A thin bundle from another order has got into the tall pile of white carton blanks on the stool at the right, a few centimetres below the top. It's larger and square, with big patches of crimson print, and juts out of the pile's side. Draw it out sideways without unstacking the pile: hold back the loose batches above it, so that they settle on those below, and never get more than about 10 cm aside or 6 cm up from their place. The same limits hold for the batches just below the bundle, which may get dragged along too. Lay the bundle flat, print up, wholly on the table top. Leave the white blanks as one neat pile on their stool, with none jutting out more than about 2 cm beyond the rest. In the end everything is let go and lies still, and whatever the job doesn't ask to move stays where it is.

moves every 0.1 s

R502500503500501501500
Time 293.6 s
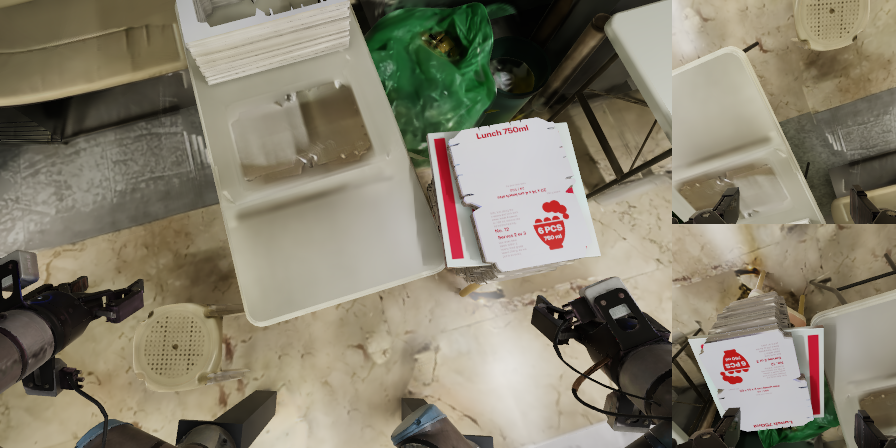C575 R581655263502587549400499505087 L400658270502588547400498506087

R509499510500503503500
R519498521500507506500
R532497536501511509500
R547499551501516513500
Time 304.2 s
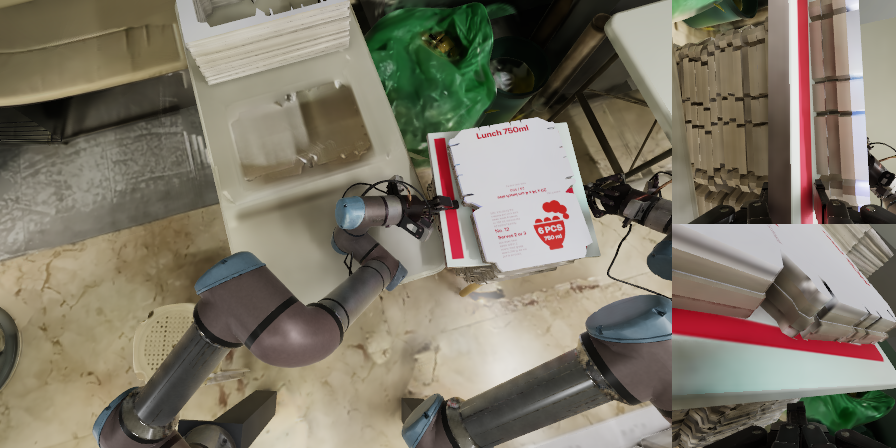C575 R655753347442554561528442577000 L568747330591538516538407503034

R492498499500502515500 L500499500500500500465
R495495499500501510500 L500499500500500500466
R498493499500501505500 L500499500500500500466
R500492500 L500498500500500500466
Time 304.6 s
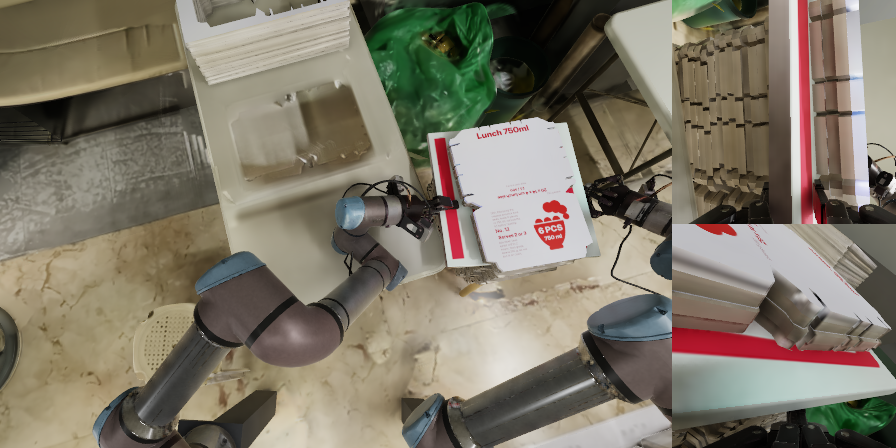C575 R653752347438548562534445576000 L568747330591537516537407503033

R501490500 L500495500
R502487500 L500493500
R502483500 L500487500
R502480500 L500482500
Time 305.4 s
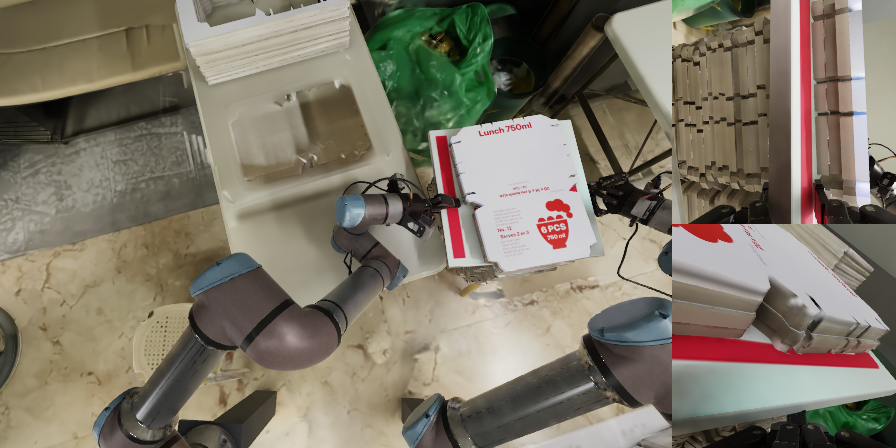C575 R653747347438548562535446577000 L567743330591538515538408504034

R496485501500499500500 L494483501
R493489501499498500500 L491487500
R490492501498497500500 L488490500
R488493501498497500500 L486491500
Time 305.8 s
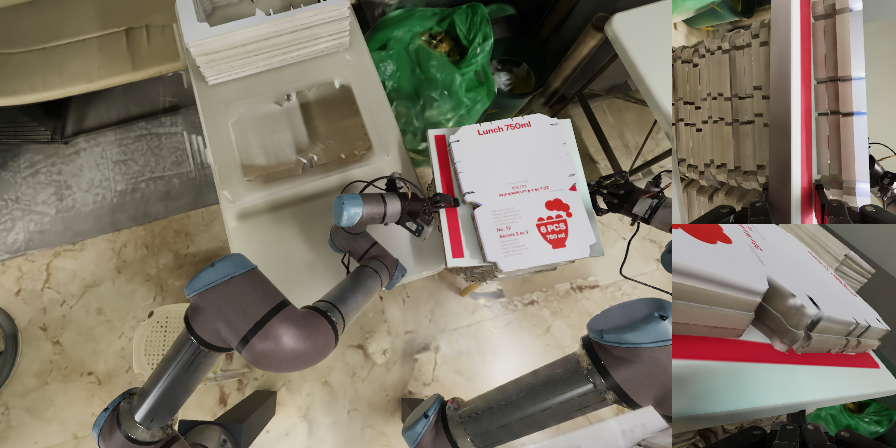C575 R651745346437549560534447578000 L566741329591538515538408504034

R485493501498496499500 L484491500
R483493501498496499500 L482491500
R482494501498496499500 L481492500
R481494501498496499500 L480492500
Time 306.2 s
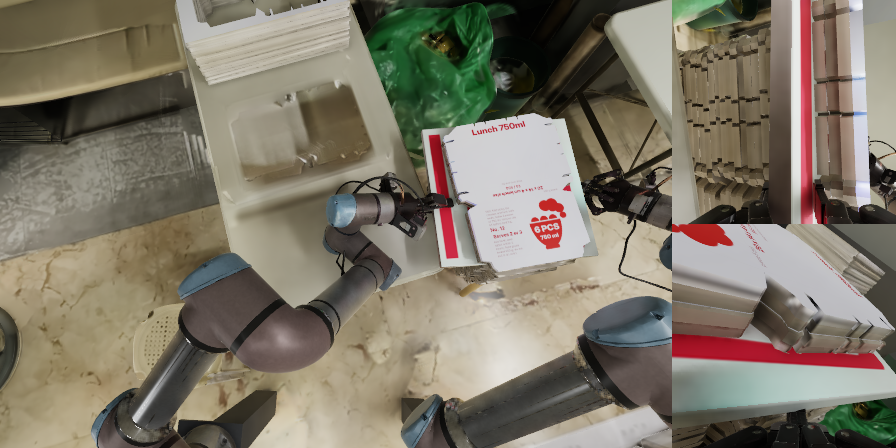C575 R648745346435550557531449580000 L562741329591538516538408504034

R481494500497496499500 L480492499
R480495500497496499500 L480492499
R480495500497496500500 L480492499
R480495500497496500500 L480492499
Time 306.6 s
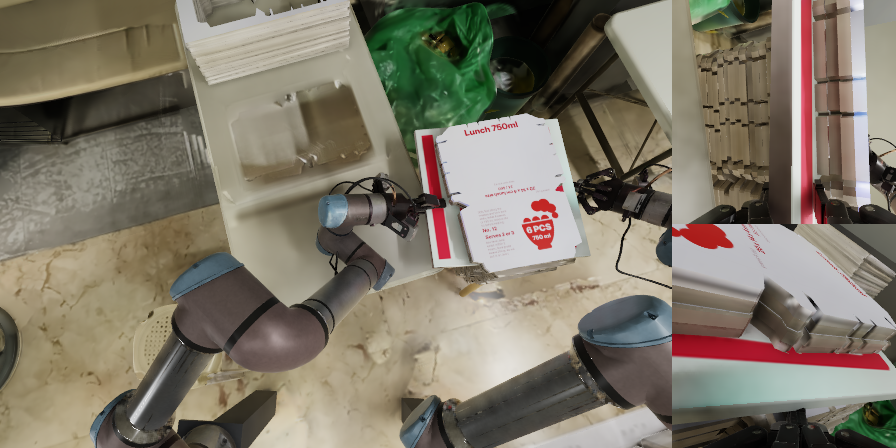C575 R643745346433552553528451583000 L557741329591538516538408504034

R480495500498496494500 L479490499
R479496500498496488500 L479489499
R480497500498496481500 L479487499501500498490
R481497500498496477500 L479485499501500497490
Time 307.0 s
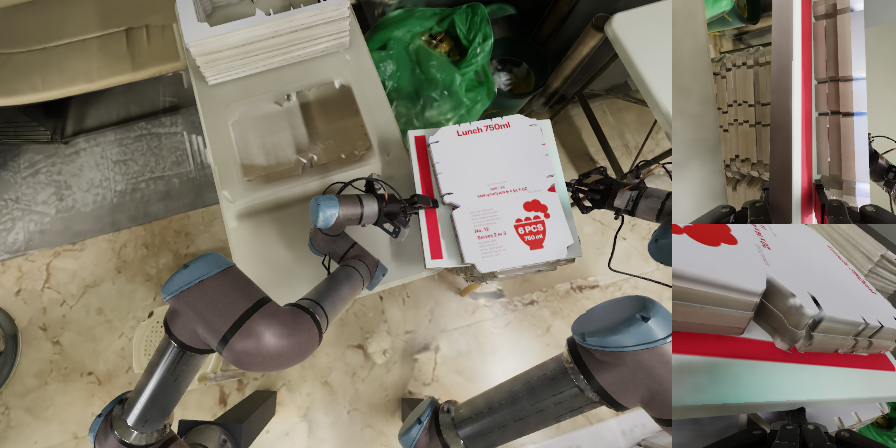C575 R638745346436559550521451585000 L552741328591538516538408504033

R481497500498496475500 L480484499501500496490
R482497500498496474500 L480484499501500494490
R483498501498497474500 L481484499501500493490
R485498501498497476500 L482484499502500493490
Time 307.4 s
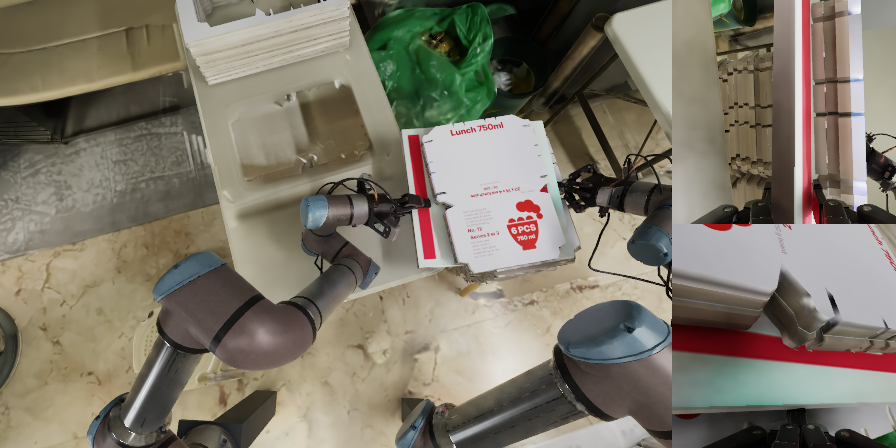C575 R634745345449572546508450586000 L547738328592535516535406504030

R488498501499498478500 L485484499502500493490
R491497501499498480500 L487486499502500493470
R498492502498498484500 L491487499501500492471
R503487502498498487500 L494488499501500491473
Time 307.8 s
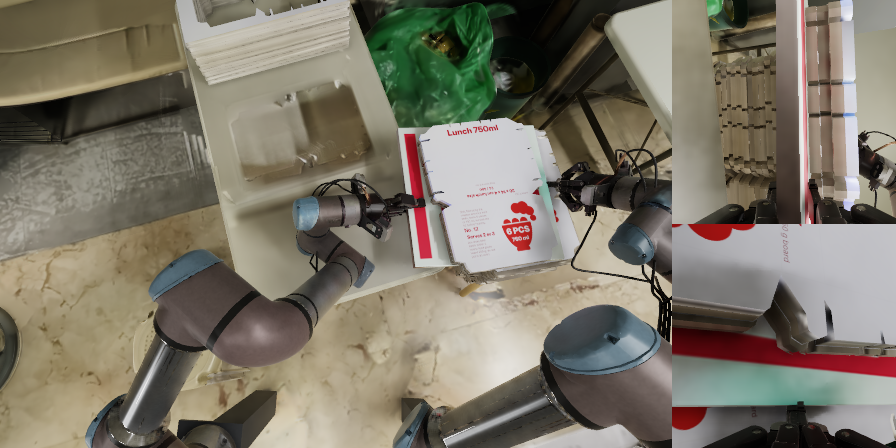C575 R633745346461581544498451587000 L544736328594530516530405503024

R507483502497498489500 L496488499501501490476
R508485501497499492500 L497488501501500492476
R508482501497499492517 L497490501501500493478
R506480501496499492517 L498491502501500495478
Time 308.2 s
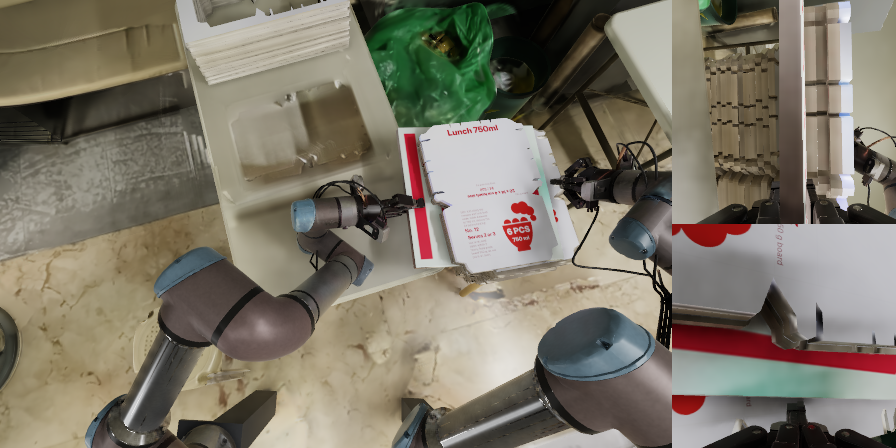C575 R634741346467585542493454588000 L544734327596523516523403503020

R505477501496498492517 L498491502501500496479
R504475501496498491517 L498492502501500496490
R503474501496498491505 L498492502501500496490
R503475501496498491500 L498492502501500496490
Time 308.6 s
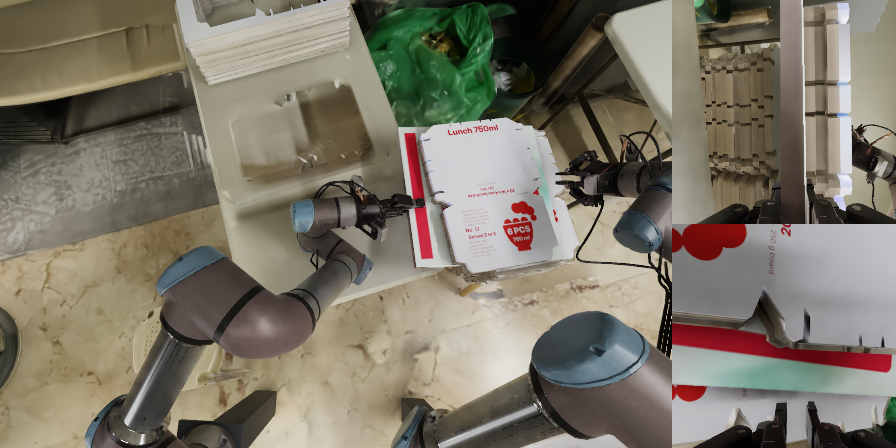C575 R635736346472588538489457590017 L544733327597521515520402503019

R501475501495499492540 L498492502501500497490
R500475500495499492540 L498493502
R498474500495499492540 L498494502
R497474500495499492540 L498494502501499498490
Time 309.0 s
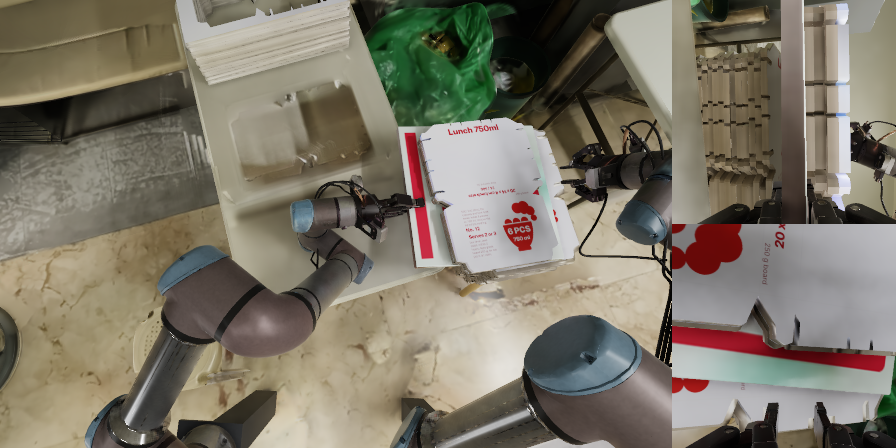C575 R635730346478591534485462591038 L544733327597519515519402503018

R497474500495499493530 L498494502
R497475500496499493515 L498494502
R497476500496499494500 L498495502
R497478500496499494500 L498495502
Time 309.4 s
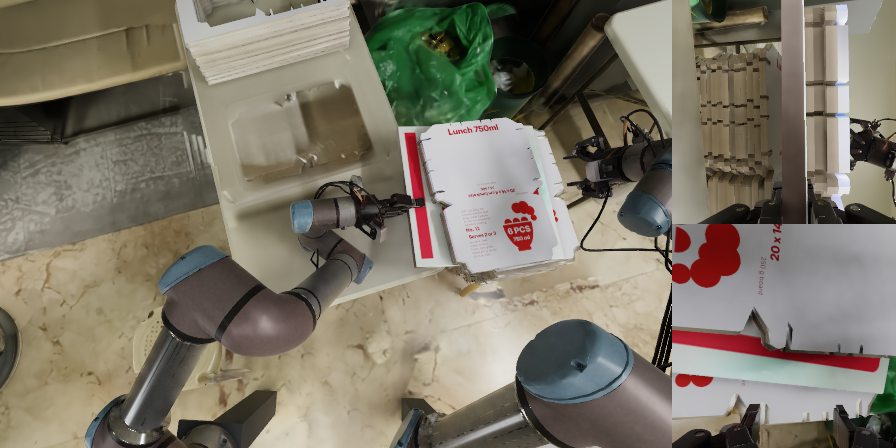C575 R634725346482594531482466592060 L544733327597518516518402503017

R498482500497500495500 L498495502
R497484500497500495527 L498495501
R497485500497500495527 L498495501
R496486500497500495527 L498495501
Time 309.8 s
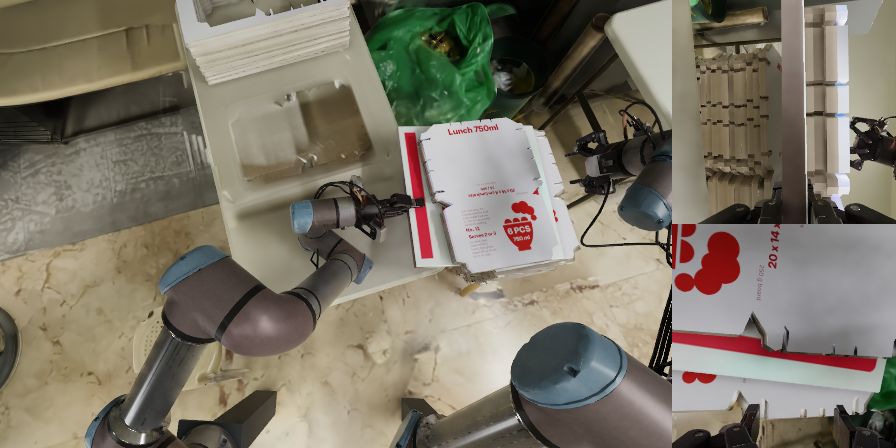C575 R633721346486595528480470593067 L544733327597518516518402503017

R496486500497500496527 L498495501
R496487500497500496514 L498495502
R496488500497500496500 L499495502
R496489500498500496500 L499495502
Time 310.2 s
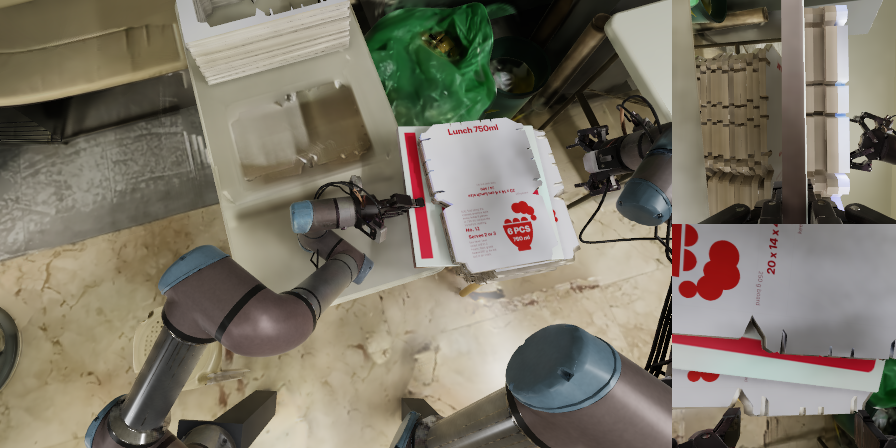C575 R632719346489596525479473594087 L544733327597518516518402503017

R497490500498500497500 L499495502
R497491500498500497500 L499495502
R497492500498500497500 L499495502
R498492500 L498495501
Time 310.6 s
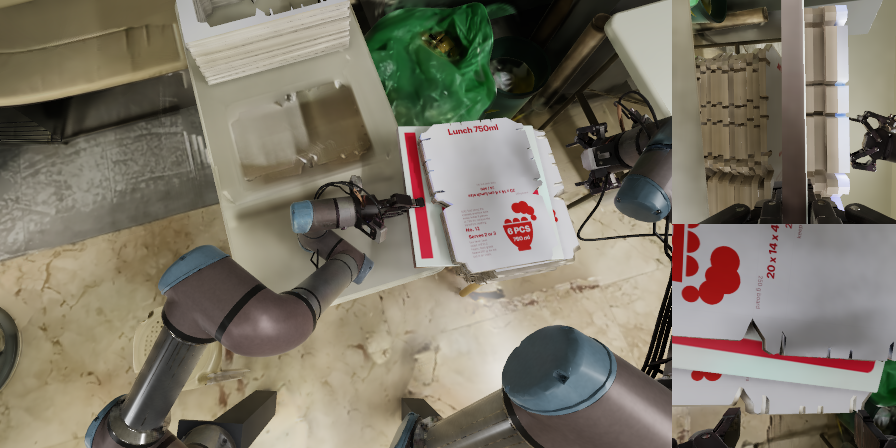C575 R631717346492597524479475594087 L544733327597518516518402503017

R498493500 L498495501
R498493500499500498500 L498495501
R498493500 L498495501
R498494500 L499495501
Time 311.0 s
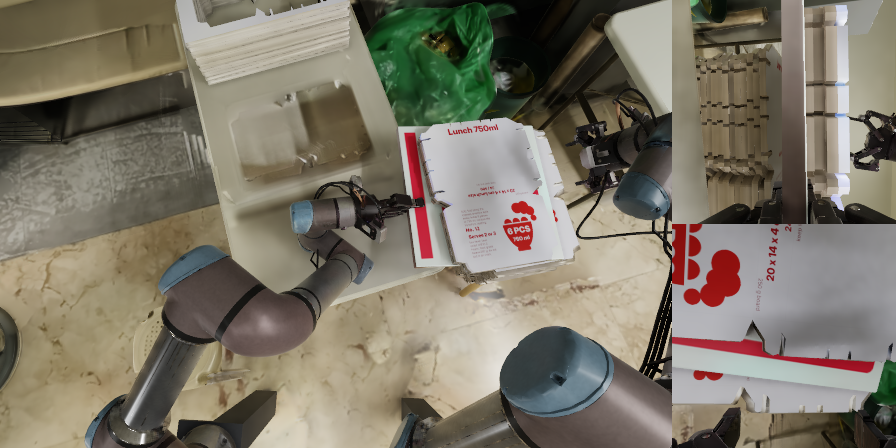C575 R631716346493597523478476595087 L544733327597518516518402503017

R499494500499499498500 L499495502
R499494500 L499495502
R499494500 L499495502
R499494500499500498500 L499495502
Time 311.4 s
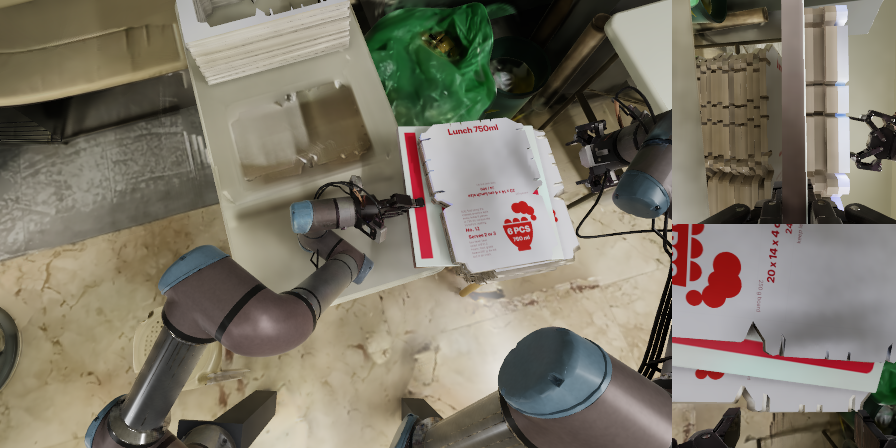C575 R631715346494597522477477595087 L544733327597518516518402503017

R499494500 L499495502
R499494500 L499495501
R499494500499500498500 L499495501
R499495500 L498495501
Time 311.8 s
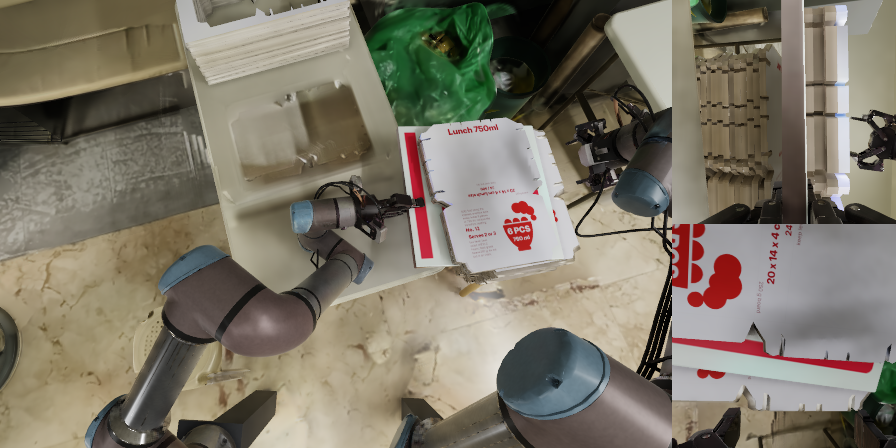C575 R630714346495598521477478595087 L544733327597518516518402503017

R499496500 L499495501
R499497500 L498495501
R500497500 L499495501
R500498500 L499495501
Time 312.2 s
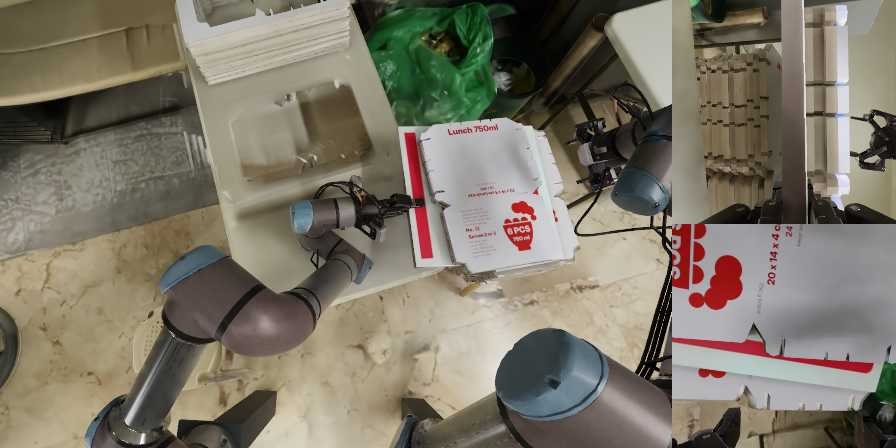C575 R630713346496598521477479595087 L544733327597518516518402503017

L499495501
L499495501
L499495501
L499495501
L499495501
R480501500499499501500 L499495501
R429504497496498503500 L499495501
R361507485491496506500 L499495501
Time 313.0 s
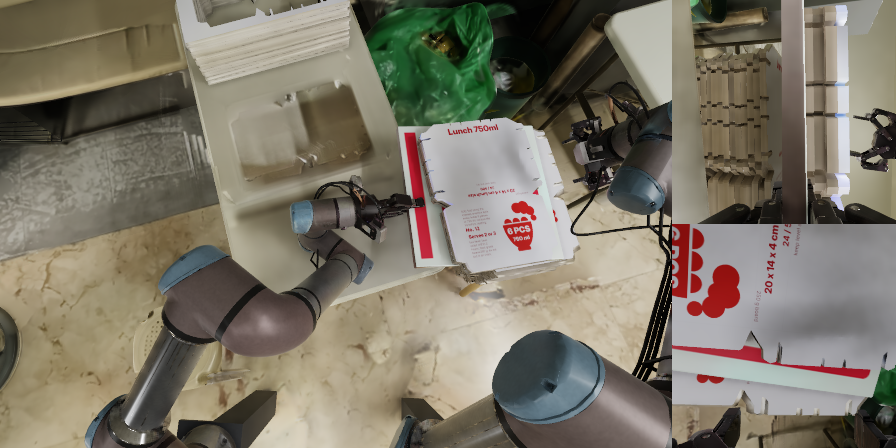C575 R624713346496598520476480595087 L544733328597518516518402503017

R370508485492496505500 L499495501
R397507486493497504500 L499495501
R367509469491496504500 L499495501
R397508473493497503500 L499495501
